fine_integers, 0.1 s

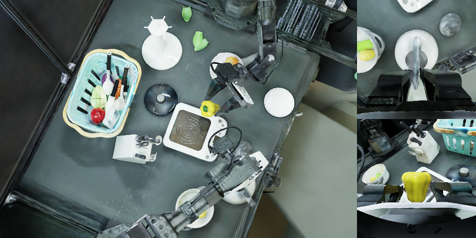R -69 -55 149, 42 77 -48, 75 -59 -30, 47. L -230 113 129, -7 4 -100, -50 -86 0, 9. Camera -101 236 1280, 10 -19 -98, -91 -40 -1
-6854,-5523,14886,-20976,-7994,-10169,4688,-22980,11278,12854,-30083,8131,1246,938

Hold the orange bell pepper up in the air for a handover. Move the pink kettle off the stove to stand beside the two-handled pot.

-7782,-4952,15436,-20638,-8142,-10072,161,-22982,11288,12851,-30104,8137,1256,0
